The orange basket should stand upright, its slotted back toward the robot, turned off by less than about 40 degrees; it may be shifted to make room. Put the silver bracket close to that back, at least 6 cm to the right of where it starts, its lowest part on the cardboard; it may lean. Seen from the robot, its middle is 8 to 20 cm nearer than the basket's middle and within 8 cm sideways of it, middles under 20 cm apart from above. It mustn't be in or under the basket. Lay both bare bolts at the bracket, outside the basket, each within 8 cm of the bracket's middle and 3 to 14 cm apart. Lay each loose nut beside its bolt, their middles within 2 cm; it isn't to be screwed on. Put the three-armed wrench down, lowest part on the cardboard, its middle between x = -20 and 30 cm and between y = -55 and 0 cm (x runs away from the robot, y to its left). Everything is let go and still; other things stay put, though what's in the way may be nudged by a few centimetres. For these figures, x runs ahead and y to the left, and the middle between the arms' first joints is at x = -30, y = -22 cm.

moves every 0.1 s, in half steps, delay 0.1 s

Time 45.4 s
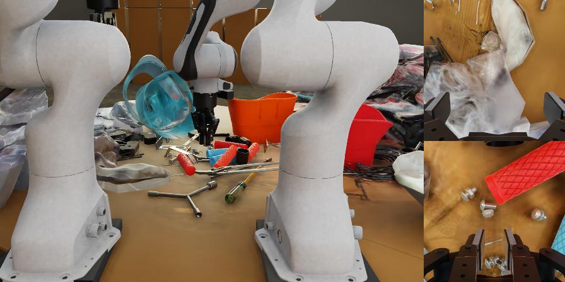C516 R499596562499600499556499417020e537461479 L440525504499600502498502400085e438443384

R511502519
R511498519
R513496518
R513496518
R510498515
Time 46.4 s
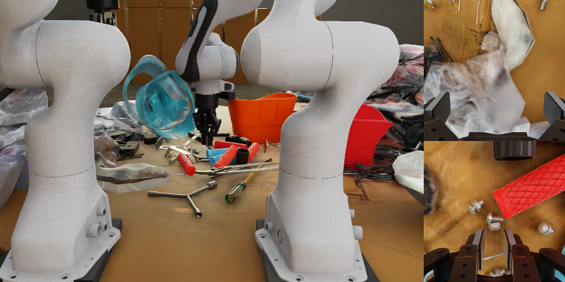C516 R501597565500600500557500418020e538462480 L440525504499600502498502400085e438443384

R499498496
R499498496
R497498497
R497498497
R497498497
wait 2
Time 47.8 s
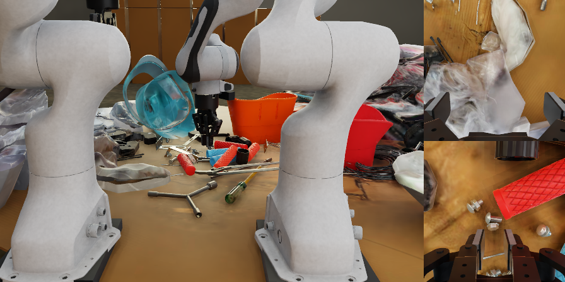C516 R501598565501600499562499421020e538463481 L440525504499600502498502400085e438443384

R500522506501490502500
R497522508501492502500
R494518508503494503500
R494512508
R495508510
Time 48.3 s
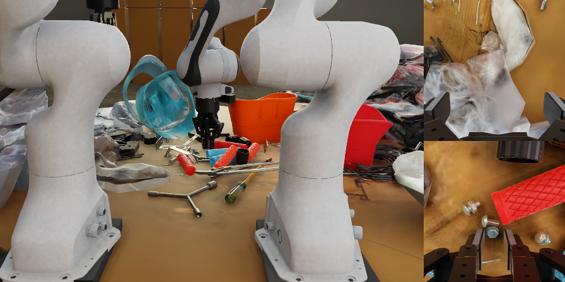C516 R502600564501600498566498425020e538464482 L440525504499600502498502400085e438443384

R495506510
R495506510
R497506508
R497506505
R498504504
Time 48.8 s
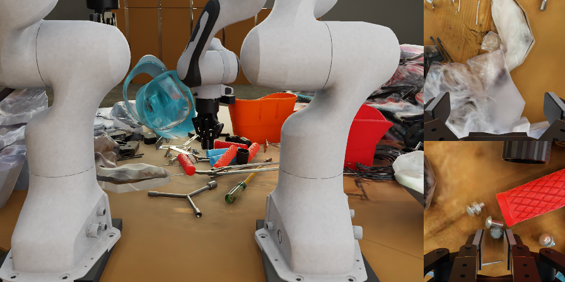C516 R502601565500600499567499425020e539464482 L440525504499600502498502400085e438443384

hold
hold
hold
R500504500500500500481
R500504500500500500481
R500504500500500500484
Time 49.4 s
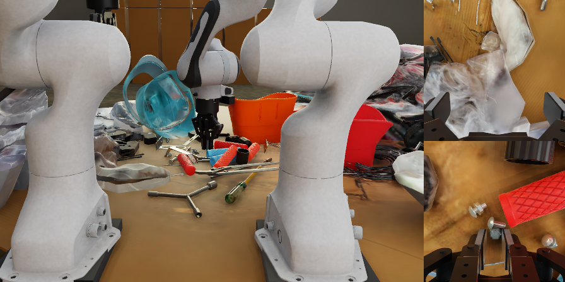C516 R501601565500600500567500425014e539464482 L440525504499600502498502400085e438443384

R500504500500500500489
R500504500500500500489
R502504499500502500489
R502504499
R502504499
R500504500
R500504500
R500504500
R500504500
R500504500
R502504499
R500504500
R500504500
R500504500
R500504500
R500504500
R496476493
R494450487
R492422478
R492396470
R506398455499514498490
R519412439496528498490
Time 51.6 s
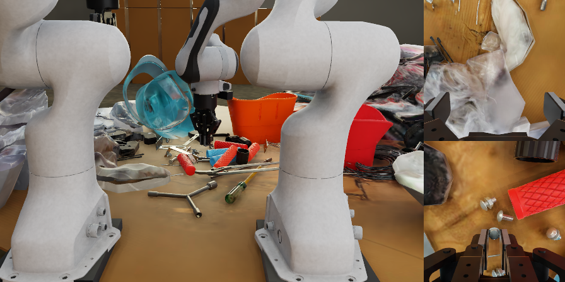C516 R499596566499600502567502426011e539462480 L440525504499600502498502400085e438443384

R532436427493544498490
R540456424493552498490
R547468426493558498490
R552470432495560497490
R551470440497560497490
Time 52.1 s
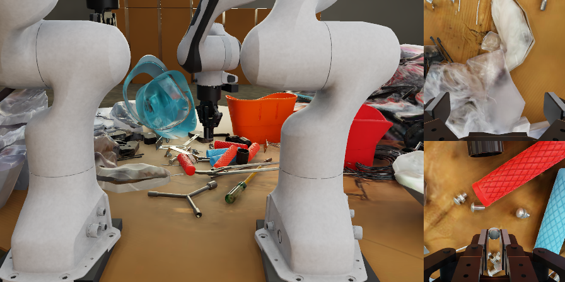C516 R503590560499600500547501412011e540456474 L440525504499600502498502400085e438443384

R551468446499560498490
R550468451502560499490
R549468455502560499490
R549468458502560499490
R548468461500560500490
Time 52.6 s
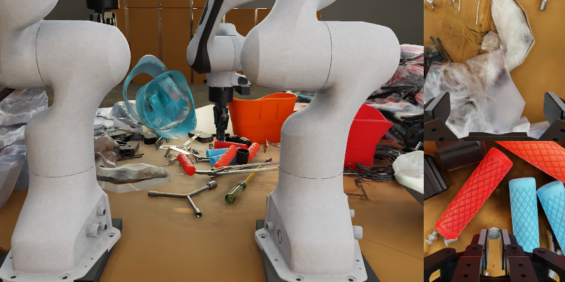C516 R513590555500600499515499401011e541452471 L440525504499600502498502400085e438443384

R548468467500560500490
R548468470500562500490
R547468472500562500490
R546470477501560502490
R544470478503560500490
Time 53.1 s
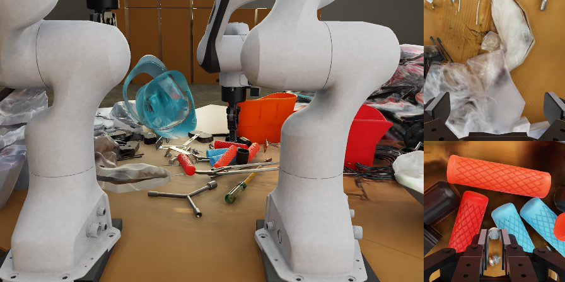C516 R522590554500600499484499401011e542451469 L440525504499600502498502400085e438443384

R543470479503560500490
R543470479500562500490
R541470478501562502490
R541470480501560502490
R541472480501560502490
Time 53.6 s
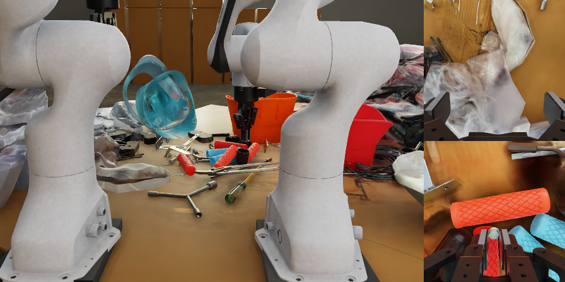C516 R532590554501600500449500414011e544450468 L440525504499600502498502400085e438443384

R541472480500560503490
R538472480500560503490
R538472480500562503490
R537472482500562503490
R536476480500562503490
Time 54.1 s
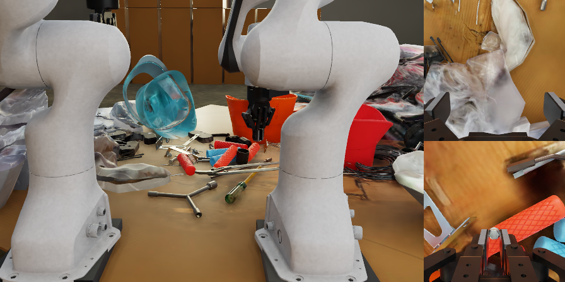C516 R542590555501600500423500437011e545450468 L440525504499600502498502400085e438443384

R534480481500560503490
R530496482500550503490
R524512482500538503490
R511512485500526503490
R501522486501518502490
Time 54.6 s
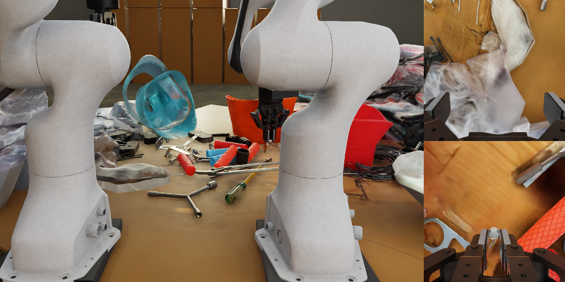C516 R550590555501600500409501459011e546450468 L440525504499600502498502400085e438443384

R495522488501512502490
R492522488500510503490
R492518488500510503490
R491510492500510503490
R489504494500508503490
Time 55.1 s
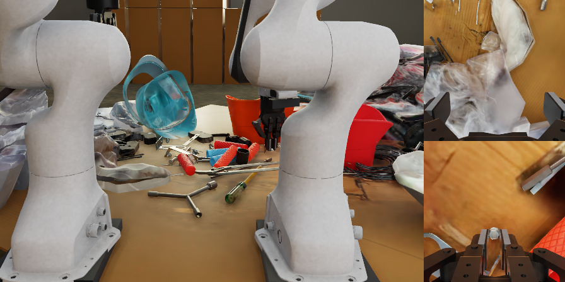C516 R552598554501600499407501463011e546453472 L440525504499600502498502400085e438443384

R489502496500508503490
R489498496503508503490
R489500499503508503490
R487502498501508504490
R486498496500508503490
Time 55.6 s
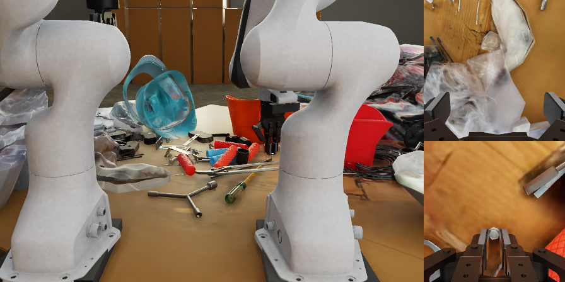C516 R552601553501600500407501464011e545455474 L440525504499600502498502400085e438443384

R487494498500506503490
R487494498500506503490
R487494498500506503490
R487494498500506503490
R487494498500506503490
R487494498500506503490
R487494498500506503490
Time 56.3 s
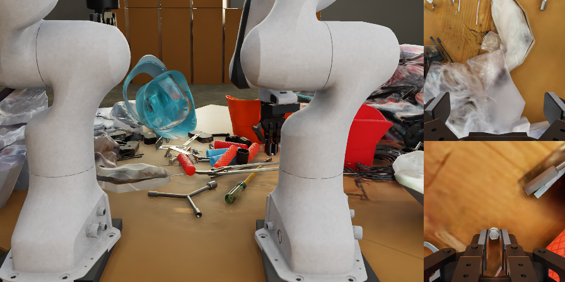C516 R552601553501600500407501464011e545455474 L440525504499600502498502400085e438443384

R489494496
R492494497
R497494497
R503494497
R506494498
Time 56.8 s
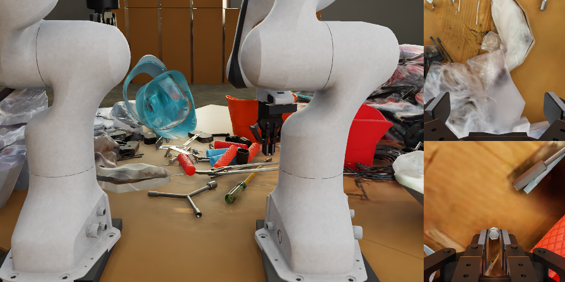C516 R550601553500600500406500466011e545455474 L440525504499600502498502400085e438443384

R506494498
R506494498
R505494496
R503494497
R502494496
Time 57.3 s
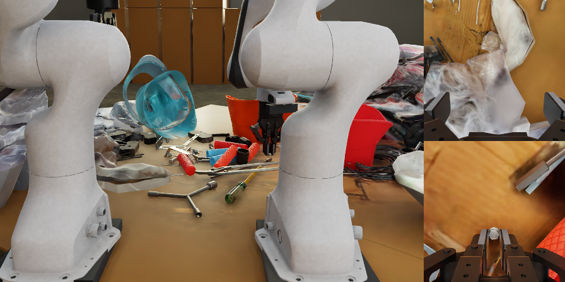C516 R550601553500600500406500467011e545455474 L440525504499600502498502400085e438443384

R500496497
R499496496
R500498494
R500498494
R500500494
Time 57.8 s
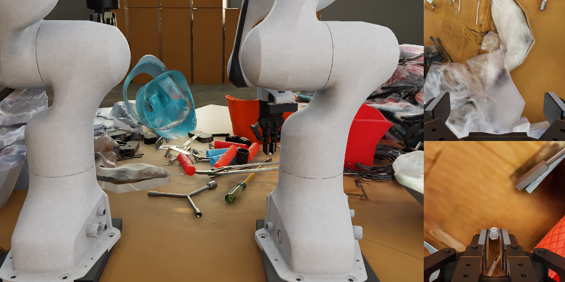C516 R550600554500600500406500467011e545455474 L440525504499600502498502400085e438443384

R502500496
hold
hold
hold
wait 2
R498500504500498500514
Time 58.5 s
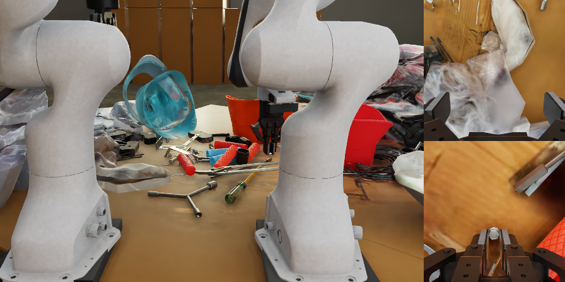C516 R550600553500600500406500467011e545454473 L440525504499600502498502400085e438443384

R497500505500498500509
R497500505500498500509
R497500505
R497474505
R497446505
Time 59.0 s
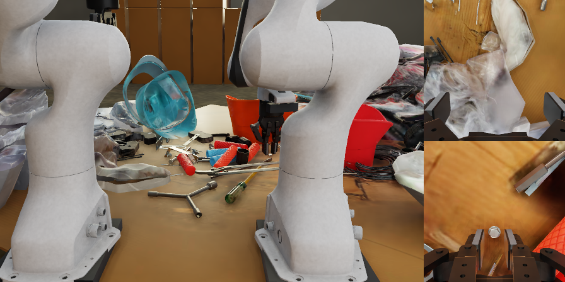C516 R550600553500600500406500467020e545454473 L440525504499600502498502400085e438443384

R480420504500500500500
R464402504502502499500
R439424500500508497500
R417454495500514497500
R406486489500516497500
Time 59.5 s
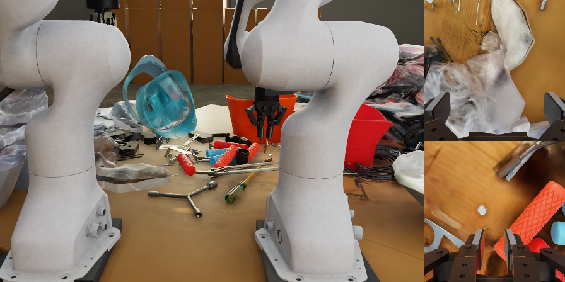C516 R544587554498600500405498468020e544449466 L440525504499600502498502400085e438443384

R403504491499516496500
R405510494499518496500
R408510503499518496500
R408510513499518496500
R409510523500518497500
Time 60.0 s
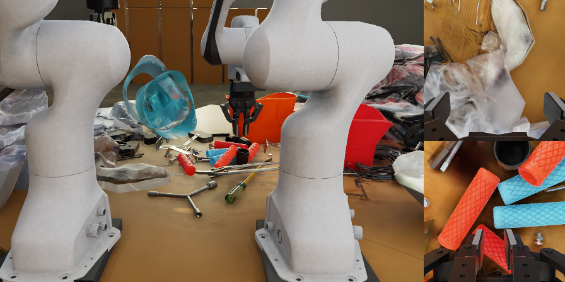C516 R527585552498600500403498477020e539447463 L440525504499600502498502400085e438443384

R407510533502518496500
R415526539500518497500
R426538543499514496500
R440548541499512496500
R452548539499510496500
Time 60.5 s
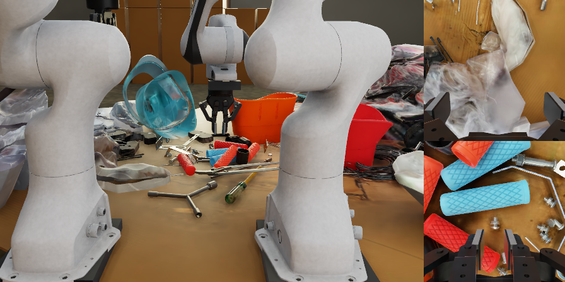C516 R510585554498600500401498486020e533450465 L440525504499600502498502400085e438443384

R468550533499508496500
R479548528500506497500
R487544525
R488540523
R488538523
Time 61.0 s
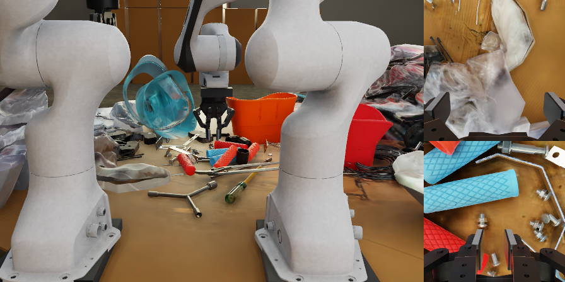C516 R506591556500600499401499489020e529454469 L440525504499600502498502400085e438443384

R490538525
R488538526
R487536525
R487530525
R488524523
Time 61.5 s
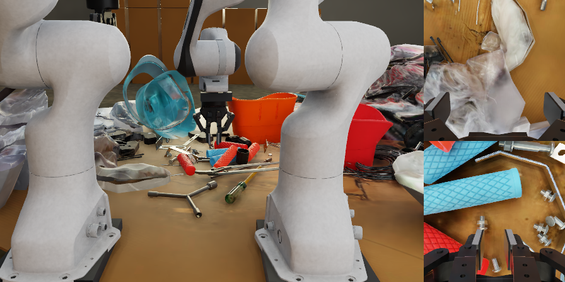C516 R507594557500600498401500489020e529456471 L440525504499600502498502400085e438443384

R487520522
R487520522
R487520522
R489518518
R492514512
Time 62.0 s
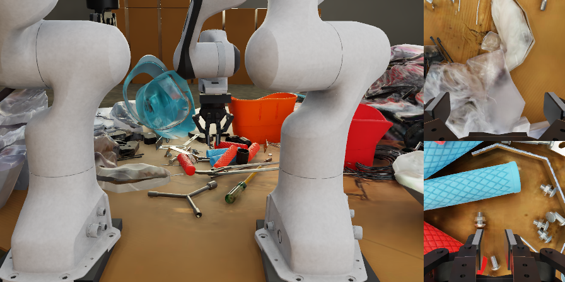C516 R506595558500600499401500490020e528457472 L440525504499600502498502400085e438443384

R497508508
R500502503
hold
R502494499
R500494497
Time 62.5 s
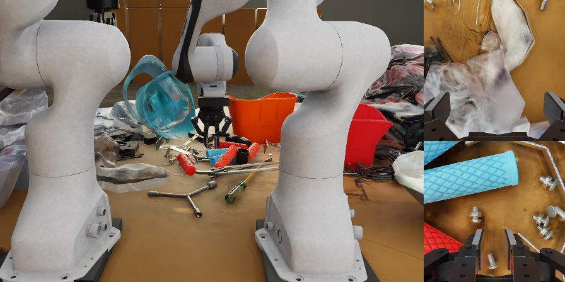C516 R505597560500600500400500491020e527459474 L440525504499600502498502400085e438443384

R500496497
R499496496
R500496494
R502496496
R502496496
R502496496
R501502507
R500506516
R500510524
R498516528
R498520528
R498522523
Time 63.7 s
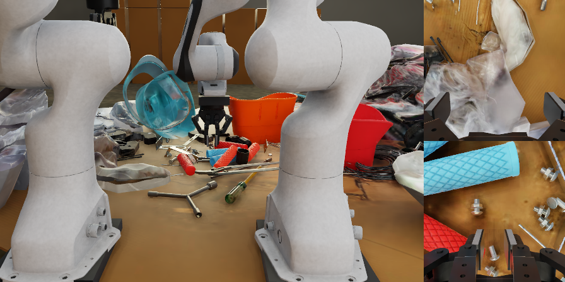C516 R505597562500600501400500491020e528459474 L440525504499600502498502400085e438443384

R497524521
R497526524
R498528525
R498526525
R497522518
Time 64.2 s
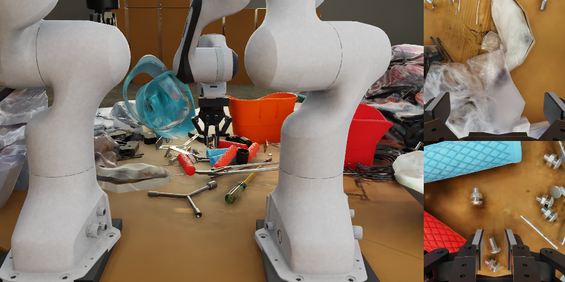C516 R505598565500600502400500491020e527461476 L440525504499600502498502400085e438443384

R498518513
R497514508
R498512507
R500512506
R500512506
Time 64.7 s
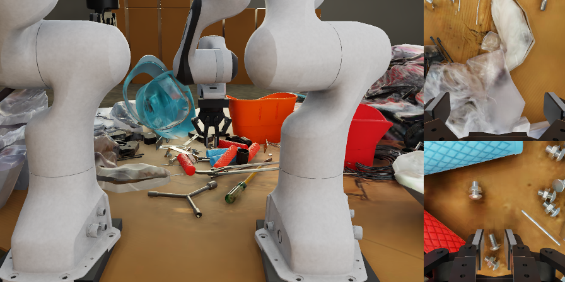C516 R505599566500600501400500491020e527463478 L440525504499600502498502400085e438443384

R500510506
R501508504
R503504503
hold
hold
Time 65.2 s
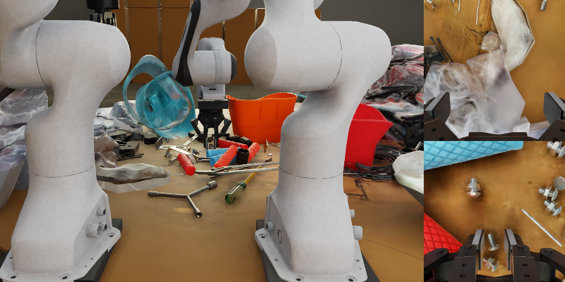C516 R504601567500600500400500491020e526464479 L440525504499600502498502400085e438443384

hold
hold
hold
hold
R500500497500500500480
R500500497500500500480
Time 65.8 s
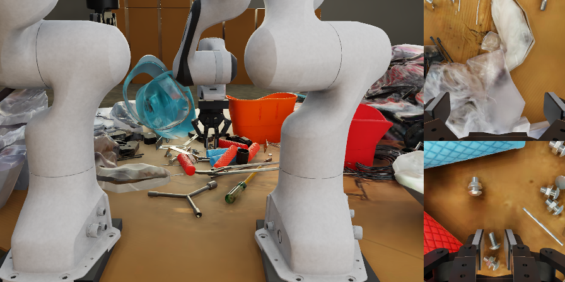C516 R505601567500600500400500490018e526464479 L440525504499600502498502400085e438443384

R500500497500500500483
R500500497500500500490
R500500497500500500490
R500500497500500500490
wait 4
R498474491
R497448487
R503416473500496500490
R512390458
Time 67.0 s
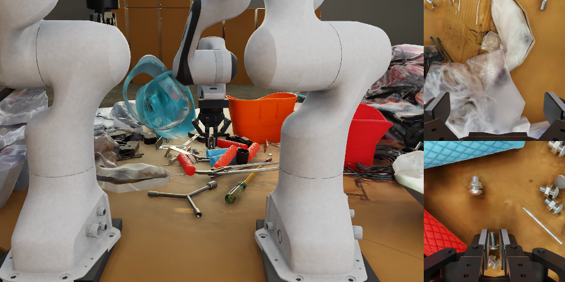C516 R505599567500600500400500490010e527463478 L440525504499600502498502400085e438443384

R538404443499486498490
R565430434500476497490
R586460429500470497490
R599480434500468497490
R603486445503468497490
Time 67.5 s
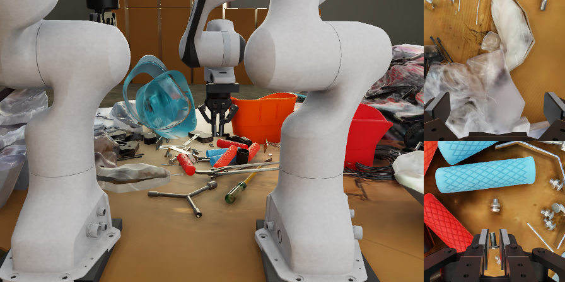C516 R512588560498600498402498479010e532454470 L440525504499600502498502400085e438443384

R601486455505468496490
R601484464506466498490
R597484469506466498490
R597482475506466498490
R598484476506466498490
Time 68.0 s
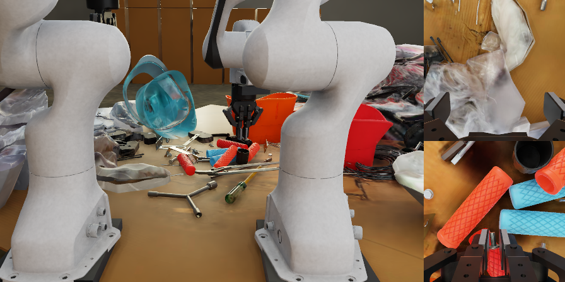C516 R531588553498600497408497461010e539449466 L440525504499600502498502400085e438443384

R597484478506466498490
R595486479506466498490
R582506482507472496490
R566520485507478496490
R549530487505482496490
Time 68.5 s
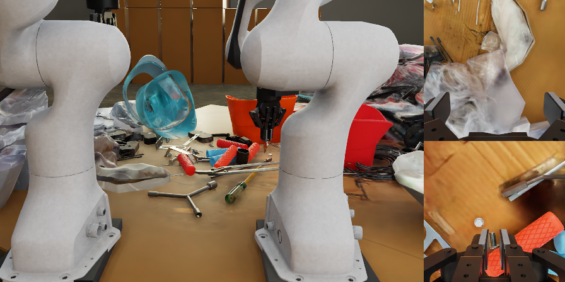C516 R548589549498600498417497444010e546448465 L440525504499600502498502400085e438443384

R529536494505488496490
R513538502505492496490
R504538507505494496490
R499534508
R499524508
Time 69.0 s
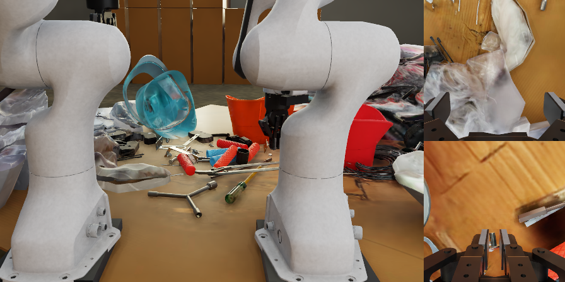C516 R553595547499600498420498440010e547449467 L440525504499600502498502400085e438443384

R499520511
R500518513
R500514513
R500516513
R500518513
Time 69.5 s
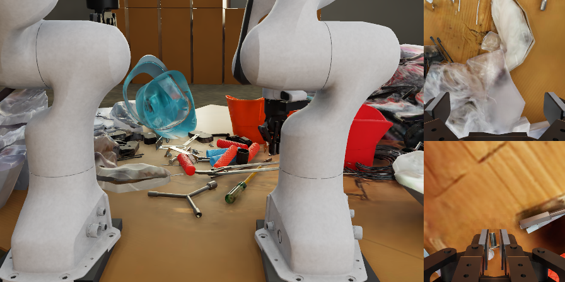C516 R553598546500600498421499439010e547451469 L440525504499600502498502400085e438443384

R499514514
R500510516
R500506516
R500502516
R499502517
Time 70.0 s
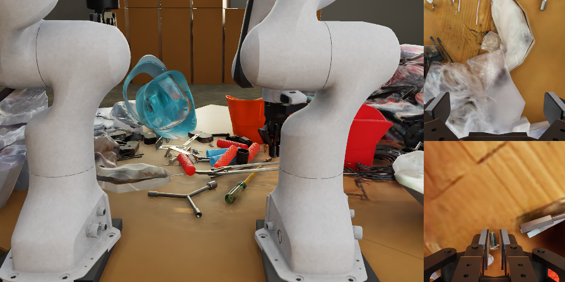C516 R553600546500600498421499439010e547452470 L440525504499600502498502400085e438443384

R499500517
R499502514
R501502510
R502502506
R503502503
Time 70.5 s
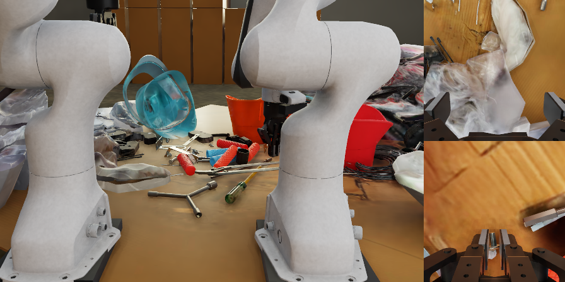C516 R553600548500600500421500439010e547452471 L440525504499600502498502400085e438443384

hold
hold
hold
hold
R499498498500502500514
